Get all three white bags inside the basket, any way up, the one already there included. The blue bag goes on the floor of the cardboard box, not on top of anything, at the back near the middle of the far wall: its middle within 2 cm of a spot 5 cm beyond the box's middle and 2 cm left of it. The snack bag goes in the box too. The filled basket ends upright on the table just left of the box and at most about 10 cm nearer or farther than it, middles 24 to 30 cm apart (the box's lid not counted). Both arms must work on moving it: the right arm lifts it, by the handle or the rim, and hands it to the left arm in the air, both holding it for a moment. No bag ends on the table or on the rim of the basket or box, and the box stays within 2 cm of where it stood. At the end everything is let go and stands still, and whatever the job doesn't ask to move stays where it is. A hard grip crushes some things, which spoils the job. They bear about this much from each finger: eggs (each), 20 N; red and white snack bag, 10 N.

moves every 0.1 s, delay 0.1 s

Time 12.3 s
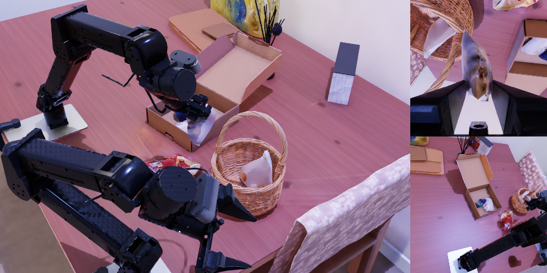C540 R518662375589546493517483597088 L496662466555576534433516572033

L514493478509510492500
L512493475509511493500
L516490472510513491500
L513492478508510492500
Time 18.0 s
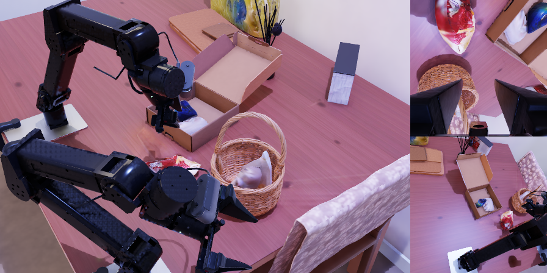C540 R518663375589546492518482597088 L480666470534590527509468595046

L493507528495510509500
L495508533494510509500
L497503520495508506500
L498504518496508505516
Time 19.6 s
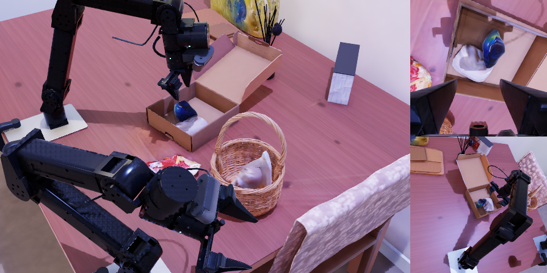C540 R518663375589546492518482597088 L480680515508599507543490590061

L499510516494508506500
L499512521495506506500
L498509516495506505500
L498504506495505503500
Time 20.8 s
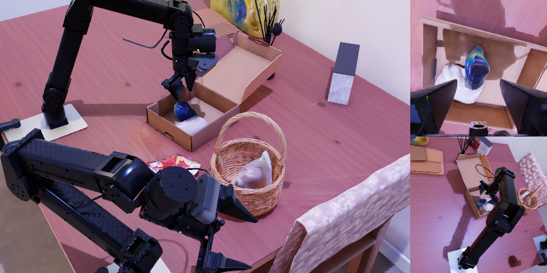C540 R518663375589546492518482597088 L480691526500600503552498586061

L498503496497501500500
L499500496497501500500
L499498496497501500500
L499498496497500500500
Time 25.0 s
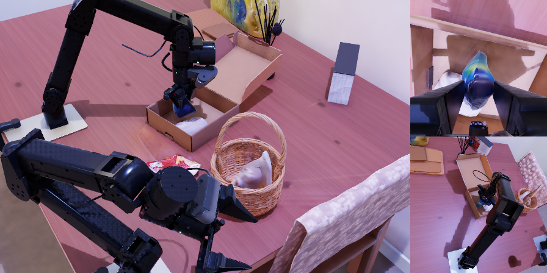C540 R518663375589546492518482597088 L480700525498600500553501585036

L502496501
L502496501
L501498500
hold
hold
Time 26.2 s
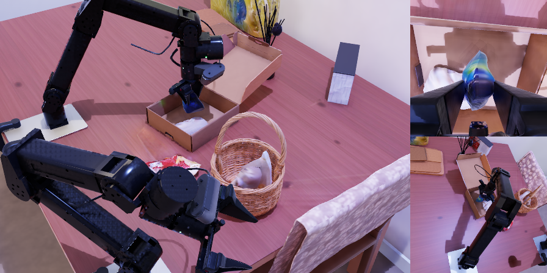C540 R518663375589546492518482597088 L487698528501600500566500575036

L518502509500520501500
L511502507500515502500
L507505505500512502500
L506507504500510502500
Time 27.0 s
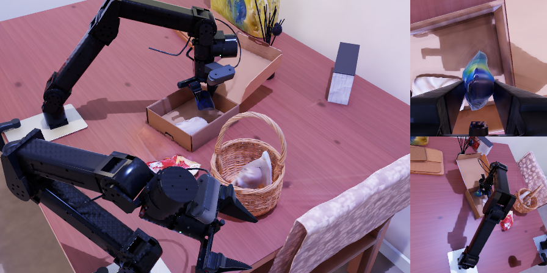C540 R518663375589546492518482597088 L495700532500600500585500553036

L501510501
L501509501
L501510501
L500507501
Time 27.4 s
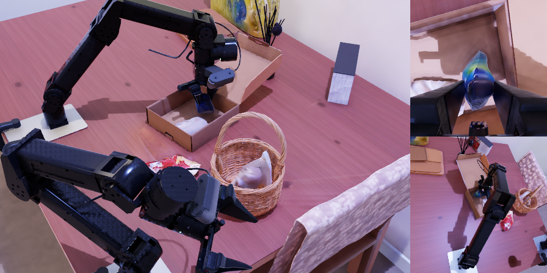C540 R518663375589546492518482597088 L495702532499600500585500553036

L500505501
L500503501500500500514
L501502501500500500511
L501502500500500500506
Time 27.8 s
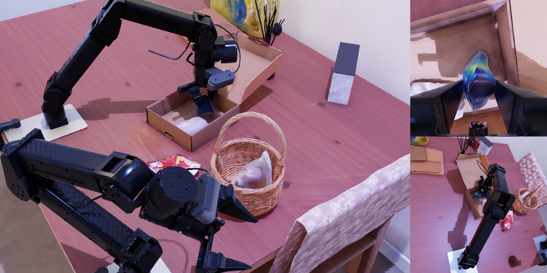C540 R518663375589546492518482597088 L495703532499600500585501553044

L500502501
L499502500
hold
hold
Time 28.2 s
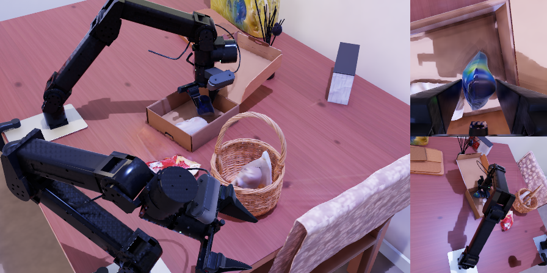C540 R518663375589546492518482597088 L495704532499600500585500553047

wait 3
L500486500
L500473500
L496466497500502501500
L492465494500504501500
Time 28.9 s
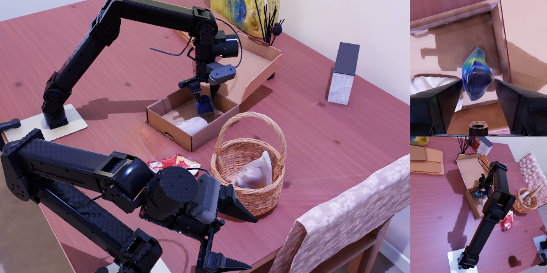C540 R518663375589546492518482597088 L496698532501600500585499553047

L490476492501512500500
L490486490502519499500
L490493489503522499500
L492494489504522497500
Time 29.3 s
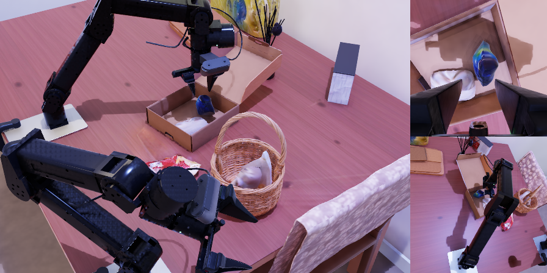C540 R518663375589546492518482597088 L493690529501600501592499539047

L493494488503523496500
L493494488503523496500
L493495488503523497500
L492494488503522497500
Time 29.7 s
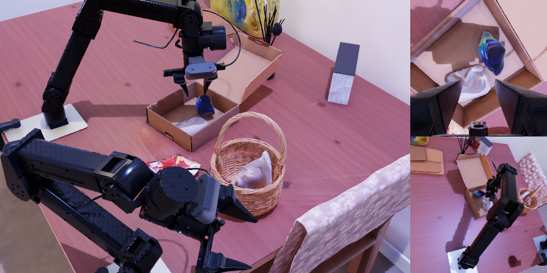C540 R518663375589546492518482597088 L489688524505600503599495512047

L492494488503522497500
L492494488503522497500
L492495488504523497500
L492495488505523497500
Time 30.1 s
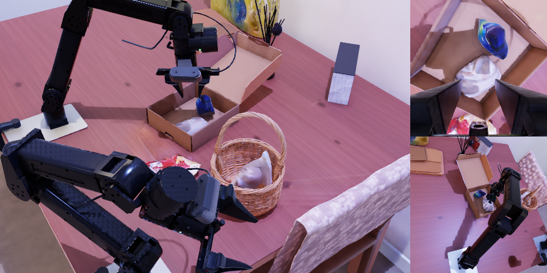C540 R518663375589546492518482597088 L486687519509600504598492484047

L492494488505523497540
L492494488504522497540
L492495488504522497527
L492495488505522497508
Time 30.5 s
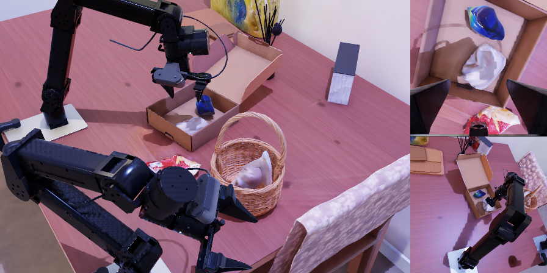C540 R518663375589546492518482597088 L482686514513599506590490457084

L492496489505522497500
L493497490505522497500
L494499491505522497500
L494500491504521498500
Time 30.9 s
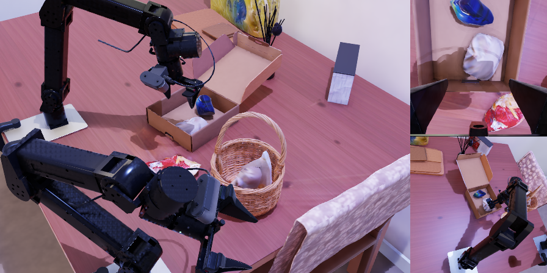C540 R518663375589546492518482597088 L479685510518598506574491433088

L496505494503513498500
L498508497502506499500
L499509499
L500507500
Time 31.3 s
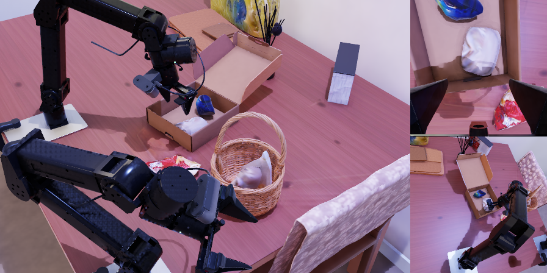C540 R518663375588546492518482597088 L477688507520598506563492423088

L499507500
L500506499
L499506499
L500506500
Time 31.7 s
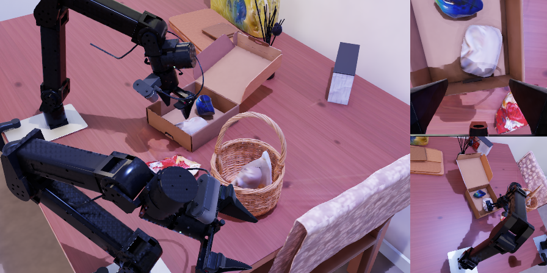C540 R518663375588546492518482597088 L477691507520598506563492422088

L500503501
hold
hold
hold
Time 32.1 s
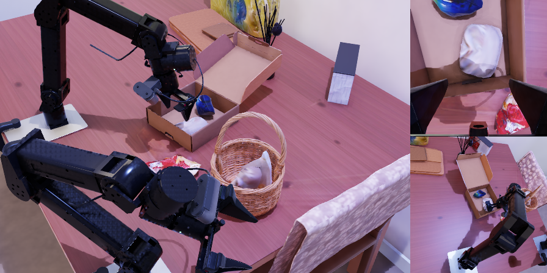C540 R518663375588546492518482597088 L477692507521598506562492422088

L502510501
L505521501
L507528501
L508529501
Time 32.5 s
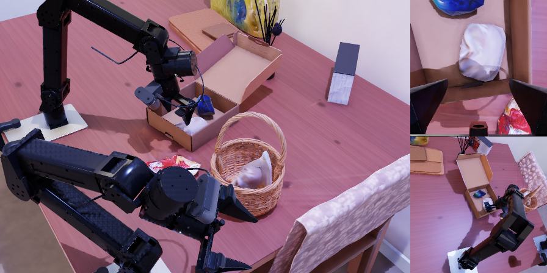C540 R518663375588546492518482597088 L478697507520598506562492422088

L508524502
L507519502
L506514501
L505513501
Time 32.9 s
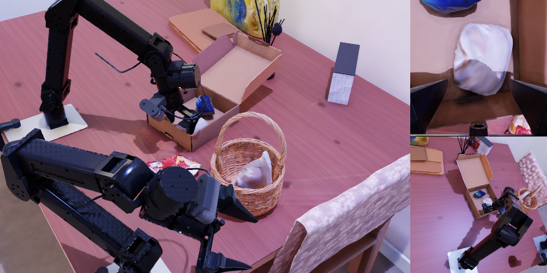C540 R518663375588546492518482597088 L480706507520598507563492423088

L503507501499501499495
L501503501499501500495
L501500500499500500491
L500500499499500500491
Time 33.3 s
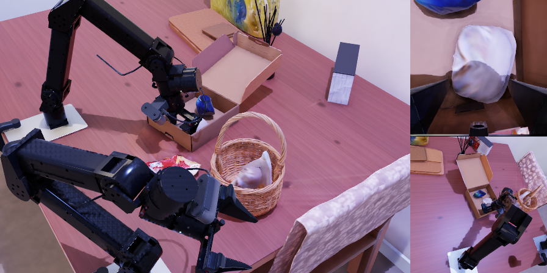C540 R518663375588546492518482597088 L481709508521598507563492422082

L500500498499500500491
L500500499500500500491
L499500499500500500491
L499500500500500500491
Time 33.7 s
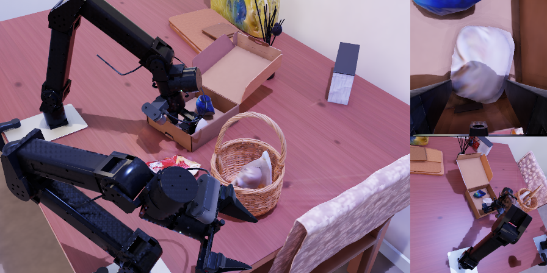C540 R518663375588546492518482597088 L481709508521598506562491422071

L500500500500500500491
L500500499500500500491
L500500499500500500495
L500500500500500500495
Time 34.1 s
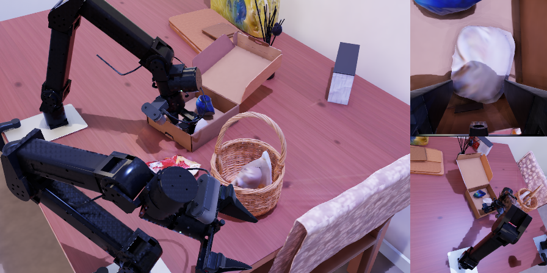C540 R518663375588546492518482597088 L481709508521598506562491422068

L500493500500501500495
L500486500500500500506
L500476500
L500470500
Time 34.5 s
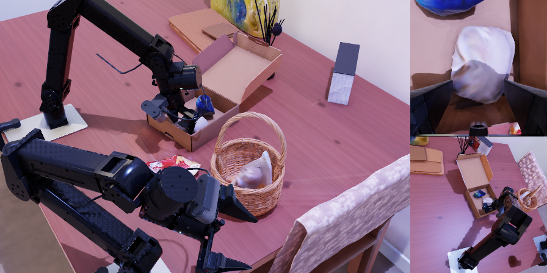C540 R518663375588546492518482597088 L481706508521598506562491422068

L499464501
L498459501
L498464501
L497471501
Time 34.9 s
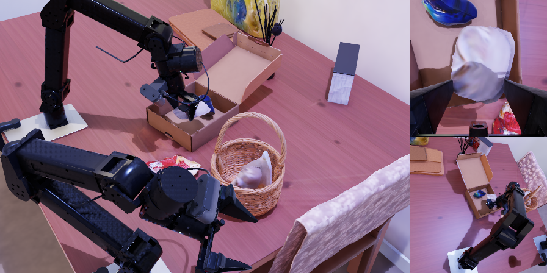C540 R518663375588546492518482597088 L482692507522597506562491422068

L497485502
L498494502
L499499501
hold
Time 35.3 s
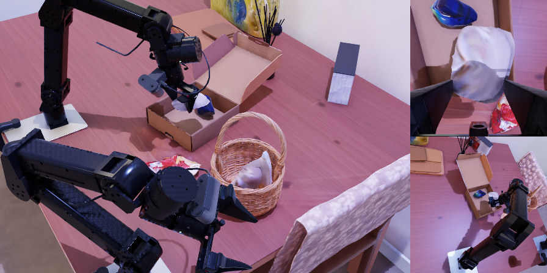C540 R518663375588546492518482597088 L481687507521598506563491422068

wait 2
L503496494495494497500
L505493488490488494500
L507491483487485492500
L509491481486483491500
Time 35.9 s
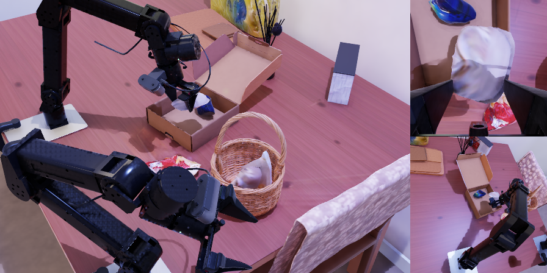C540 R518663375588546492518482597088 L481685505524597501568484429068

L509491480486483491500
L510490481485483491500
L510490481485483491500
L510489481485483491500
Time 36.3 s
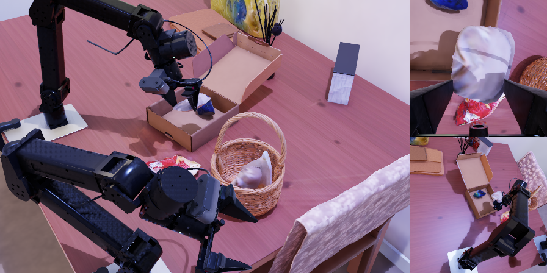C540 R518663375588546492518482597088 L484682499535593492579466448068

L510489480485483491500
L511489481485482491500
L511489481485482491500
L511488481485482490500
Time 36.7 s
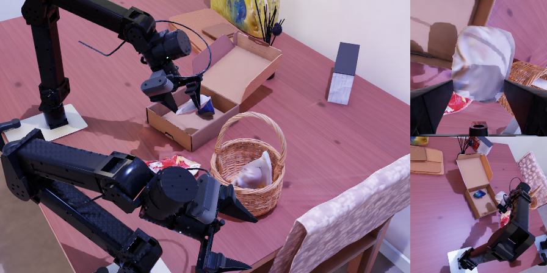C540 R518663375588546492518482597088 L486680492546588486583452472068

L512487482485482490500
L513486483485482490500
L513487483485482490500
L512486483486482489500
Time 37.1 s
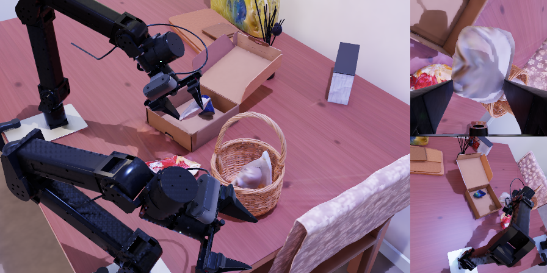C540 R518663375588546492518482597088 L488677486557580482581442499068

L512486483486482489500
L513485483485481489500
L513485484484481489500
L512485484484481489500
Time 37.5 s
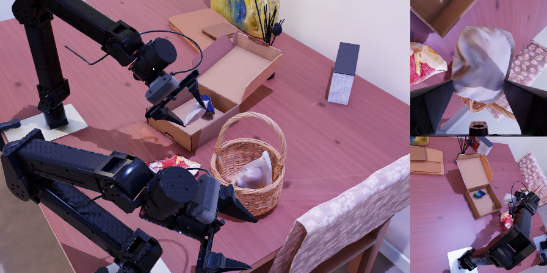C540 R518663375588546492518482597088 L491674480568571484573436525068

L512485484485481489500
L512485483485481489500
L511486484484481489500
L511485484484481488500
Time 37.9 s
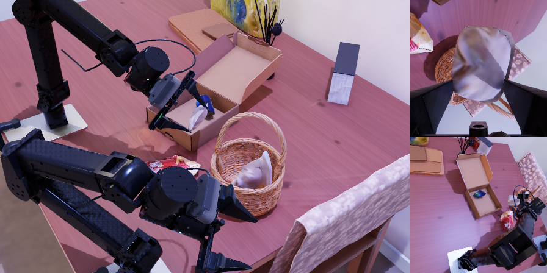C540 R518663375588546492518482597088 L493672473578562489558435549068

L511485484484481488500
L511485484484481488500
L511484485484481488500
L510484485484481488500
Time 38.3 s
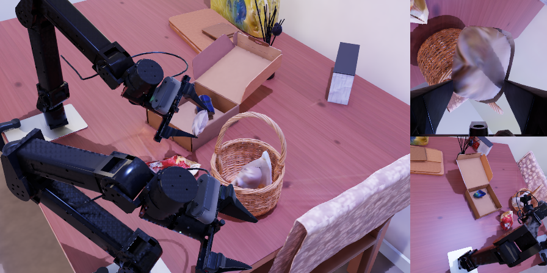C540 R518663375588546492518482597088 L496669466585552497539440569068

L509485485484481489500
L509486485484480489500
L508487486484480489500
L507489487484480489500
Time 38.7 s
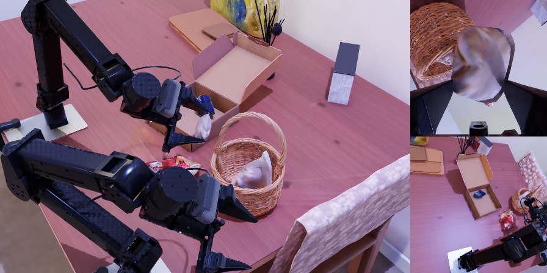C540 R518663375588546492518482597088 L499666459590543508516450585068

L506489487484480489500
L506489487485481489500
L505490488485481490500
L505491488485480490500
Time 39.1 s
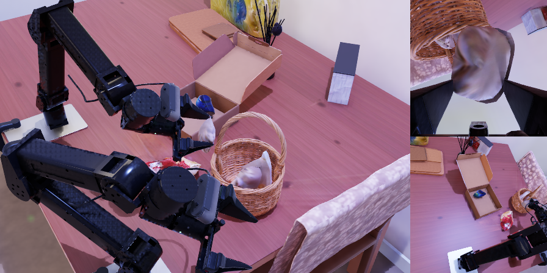C540 R518663375588546492518482597088 L501663453591536521493465593068

L504492488486480490500
L503493489486480490500
L503494492486480490500
L504495494487480490500
